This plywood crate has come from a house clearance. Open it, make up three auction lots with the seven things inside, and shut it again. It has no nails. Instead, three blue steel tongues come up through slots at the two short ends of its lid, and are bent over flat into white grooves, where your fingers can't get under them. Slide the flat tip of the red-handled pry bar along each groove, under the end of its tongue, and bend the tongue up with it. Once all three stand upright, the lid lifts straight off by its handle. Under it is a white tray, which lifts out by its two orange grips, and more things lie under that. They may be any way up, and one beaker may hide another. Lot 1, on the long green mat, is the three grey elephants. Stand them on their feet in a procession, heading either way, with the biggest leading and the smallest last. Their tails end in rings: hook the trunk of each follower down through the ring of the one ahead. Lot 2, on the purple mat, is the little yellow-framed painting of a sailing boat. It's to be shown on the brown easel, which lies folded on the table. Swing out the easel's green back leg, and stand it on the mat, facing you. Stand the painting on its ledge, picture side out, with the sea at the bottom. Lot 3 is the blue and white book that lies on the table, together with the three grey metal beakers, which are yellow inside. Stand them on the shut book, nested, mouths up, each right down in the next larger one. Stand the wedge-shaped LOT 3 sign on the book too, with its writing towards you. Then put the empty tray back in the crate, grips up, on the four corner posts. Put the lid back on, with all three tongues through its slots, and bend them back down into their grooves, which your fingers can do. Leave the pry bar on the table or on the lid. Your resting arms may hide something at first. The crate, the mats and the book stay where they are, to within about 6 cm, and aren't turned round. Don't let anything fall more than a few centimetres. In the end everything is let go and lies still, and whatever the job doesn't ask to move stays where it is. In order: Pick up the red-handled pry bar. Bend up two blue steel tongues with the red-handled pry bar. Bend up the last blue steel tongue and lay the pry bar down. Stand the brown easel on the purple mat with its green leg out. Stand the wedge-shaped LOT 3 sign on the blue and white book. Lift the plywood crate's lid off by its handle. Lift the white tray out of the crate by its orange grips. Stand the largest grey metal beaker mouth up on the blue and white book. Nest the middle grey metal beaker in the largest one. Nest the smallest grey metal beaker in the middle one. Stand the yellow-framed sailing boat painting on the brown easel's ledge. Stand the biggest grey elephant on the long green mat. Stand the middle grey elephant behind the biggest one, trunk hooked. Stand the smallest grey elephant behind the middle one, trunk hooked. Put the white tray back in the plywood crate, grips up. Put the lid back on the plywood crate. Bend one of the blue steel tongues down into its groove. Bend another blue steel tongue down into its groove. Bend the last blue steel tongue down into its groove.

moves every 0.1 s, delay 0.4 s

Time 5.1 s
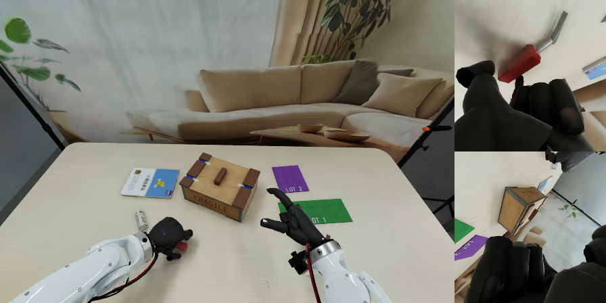C544 R530632325404505528472480406071e584606202 L462669318533594491527500596021e391594233

L500500500
hold
hold
hold
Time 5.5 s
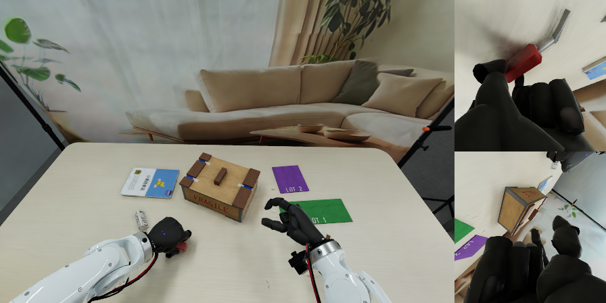C544 R530632325404505528472480406039e584606203 L462669318533594491527500596021e390593233

R497497503495497504500 L500485500
R494493505490493508500 L501470501
R496492506493494505500 L503471503502501500490
R496492507493495505500 L509473504506505499490
R493492506489493508500 L513470504509508498490
R496493506492494505500 L512474504508507498490
R496493507492494506500 L514476505510509498490
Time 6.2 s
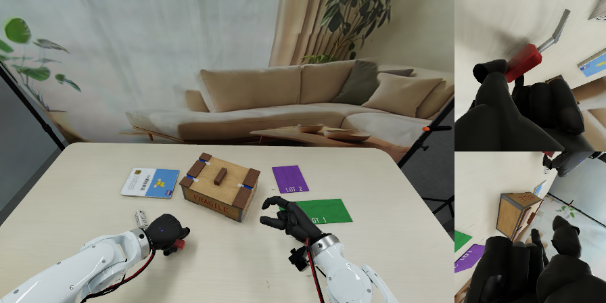C544 R528630326402500522480469407039e586606206 L462661319533594491528500596021e388590233

R493492507488492509500 L518475507513512498490
R493490509487491509500 L521472508514513497490
R493490510487491509500 L521472507513513497490
R492491510487491509500 L521472507513513498490
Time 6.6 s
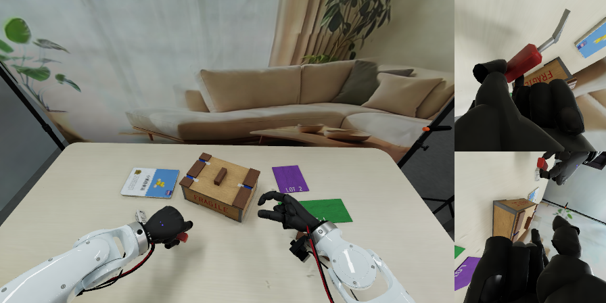C544 R526628327401493514491456411039e588607212 L466653320534594497536489593021e386588233

R492491509487491510500 L521471508514513498490
R492491509487491510500 L521471508514513497490
R492491510487492510500 L520472508514513497490
R491490510487492510500 L520473508514513497490
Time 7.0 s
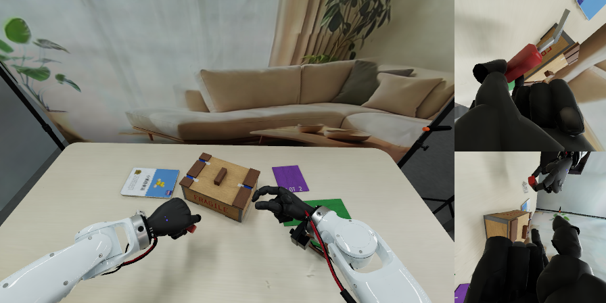C544 R522624331402478503512437423039e588609223 L474641324538592510554469578021e386588236

R491491509487491510500 L520473509514513497490
R491491509487491510500 L519473509513512497490
R491491509486491510500 L519473509513512498490
R491490509486491510500 L520473509514513498490
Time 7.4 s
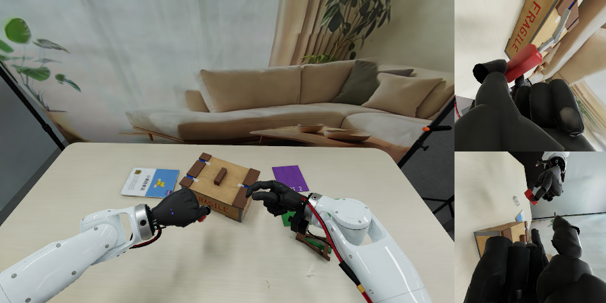C544 R519620334407463496531427440039e587610234 L483629326545587521566452558021e388589241

R491491509487491510500 L520472509514513497490
R490491509487491510500 L519473509514512497490
R490491509486491510500 L518473509514512498490
R494494506492495506500 L511484506508507499490
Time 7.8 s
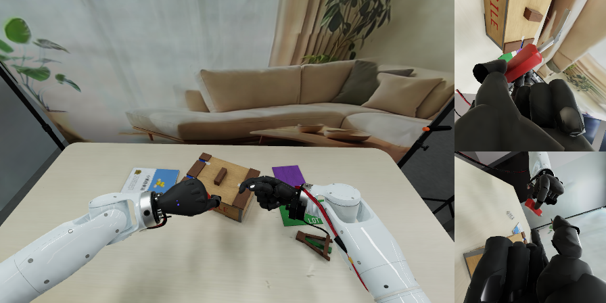C544 R515616336415449493550423461039e585609245 L491618330553580528572440534021e391591248

R495496506493496505500 L510486505506506499490
R494494505492495506500 L512486504508508499490
R493494505492495506500 L512483505508508498490
R495496503495497504500 L507489504505505499490
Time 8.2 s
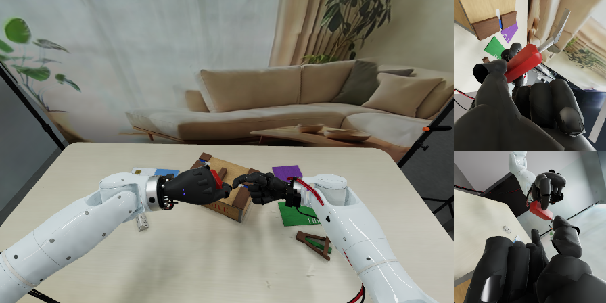C544 R512613339422437493563425480039e581608255 L498608333560573533574434512021e395591257

R494495502497498503500 L503495502
R493492501497498503500 L501499501
R493492501497498502500
R494494501498498502500
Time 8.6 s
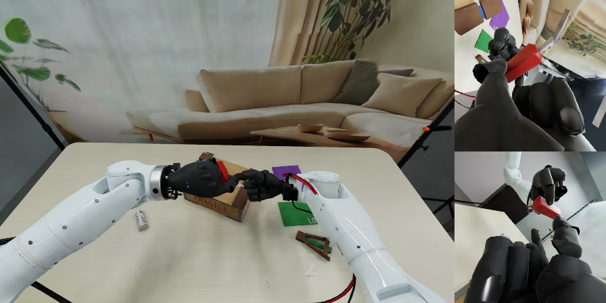C544 R510611341428431496569428491039e579607260 L502603334565569534573432498021e397591261

R494494501
R494494501498498502500
R494494501498498502500
R496495501
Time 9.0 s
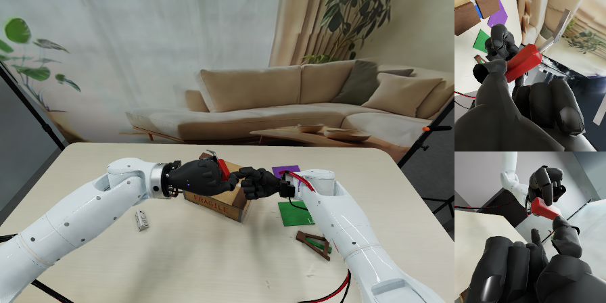C544 R508608341430429496571430495039e577607261 L502602334564569534573432498021e398591262

R498497500
hold
hold
hold
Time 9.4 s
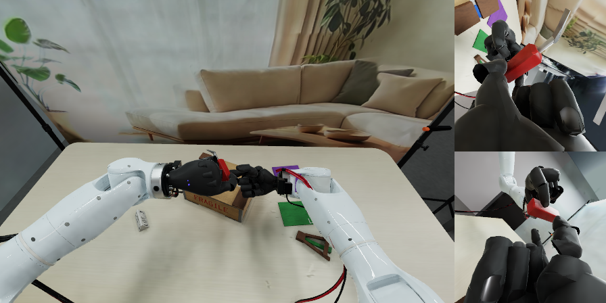C544 R506607342431427496573431498039e576606263 L502602334565568534573432498021e398591262

hold
R491491500500499499500
R483482500501499498500
R484481500
R489487499
R491490500
R490490499
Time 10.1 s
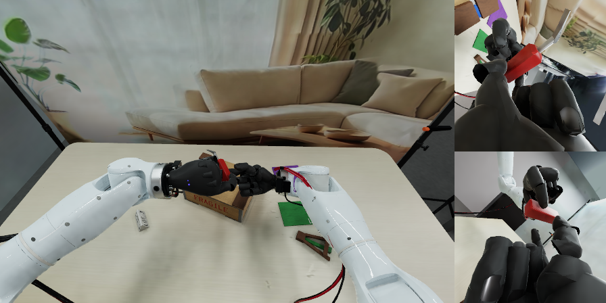C544 R502603342430428496572430499039e575606263 L502602334565568534573432498021e398591262

R495494499
R499498500
hold
hold
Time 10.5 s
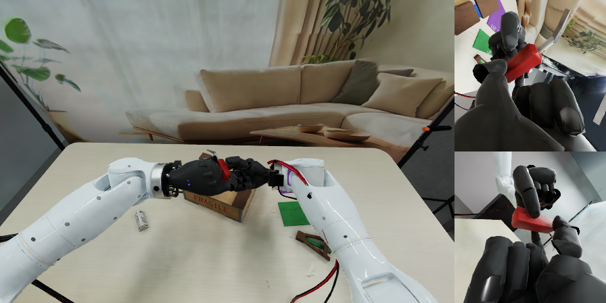C544 R498598342430429495571430498039e573607264 L502602334565568534573432498021e398591262

R500501500500500500468
R500501500500500500468
R500501500500500500490
R500501500500500500490
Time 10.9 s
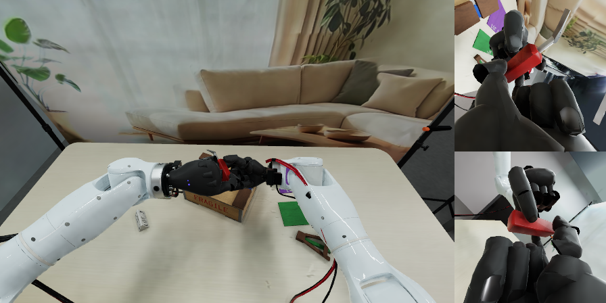C544 R498597341430428495572430498039e573607264 L502602334565568534573432498021e398591262

R500501500500500500490
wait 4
L500500500500500500519
L500500500500500500519
L500500500500499500513
hold
hold
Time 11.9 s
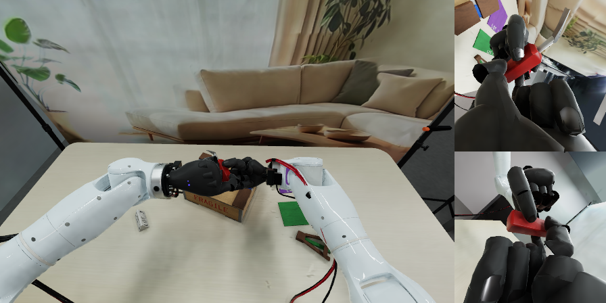C544 R498597342431428495572431498022e573607264 L502603334565569534573432498021e398591262

hold
hold
L489490497498500500500
L478480494497499499500
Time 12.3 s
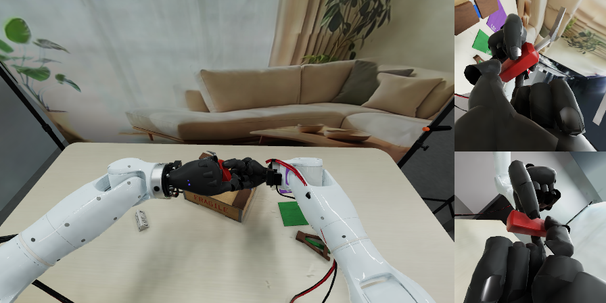C544 R498598342430429495572430498022e573607264 L502602334565568534573432498032e397591262

L474476495498498499500
R499505502503499494490 L479486506491495500500
R497509504506498489490 L482494518485492499500
R497511506508497485490 L483499524484490499500
R496512506509497483490 L483500526484490499500
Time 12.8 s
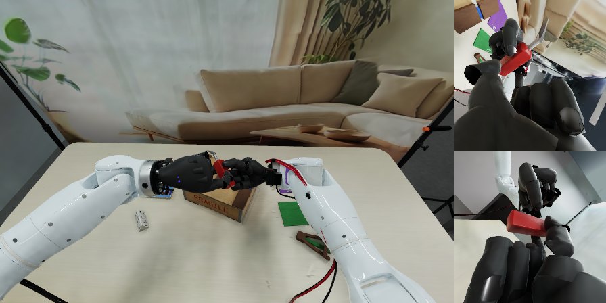C544 R498598342430428495572430498022e573606265 L495596332565569532572431501032e394588260

R495512506509497483490 L483500526484491499500
R495513506510497483490 L482501527484491499500
R495513506510497483490e509483516 L483503526484490499500
R496512506510497483490e509482516 L483505526484490499500
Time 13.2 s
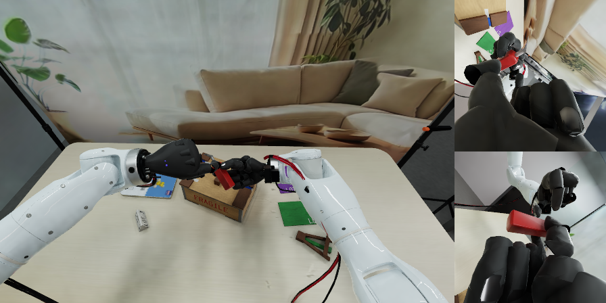C544 R496603343418445486557418493022e576603269 L488595340563575523570433527032e392587259

R497512506511496483490 L483508526484491499500
R497511507511496483490 L482511527483491499500
R497510508511497483490 L483514526483490499500
R498510508511497484490 L483517526484490499500e503494512
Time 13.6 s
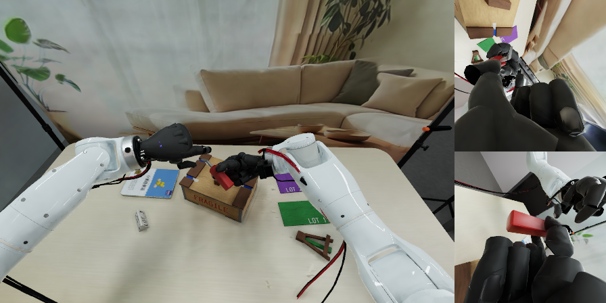C544 R494608345409465477539409485022e578598274 L482596349561578514564441548032e394587262

R499510508512496485490 L483520525484491499500e504493514
R500510508512496485490 L482525525484491500500
R500505505507498491490 L490517515490495500500
R501504505507498491490 L490518514490495500500
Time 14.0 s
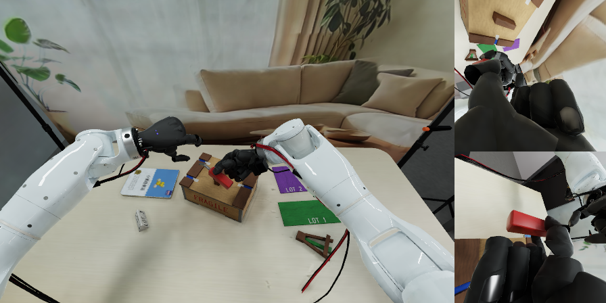C544 R493613348405492469517406472022e579592280 L476600360562578502555454569032e397587266

R502508508510497488490 L488522519486493499500
R500504506508497491490 L489519516489494499500
R500505506508497491490 L489519516490494499500e506493512
R501507508511496489490 L487523519487493499500e510492517
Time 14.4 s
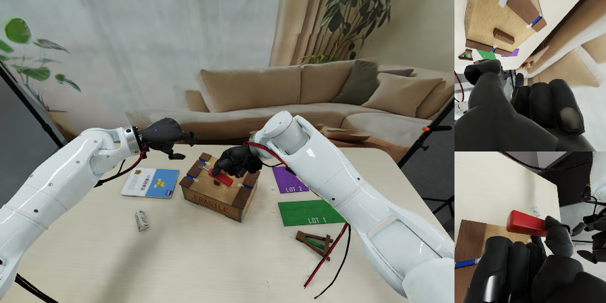C544 R493617351407515466500409458022e579587284 L470608368563577493546469583032e400585271

R499503505509497492490 L488521515489494501500
R499503505508497492490 L490518514490494500500
R500504506508497491490 L490517516489494499500
R500503506508497492490 L489518515490495500500
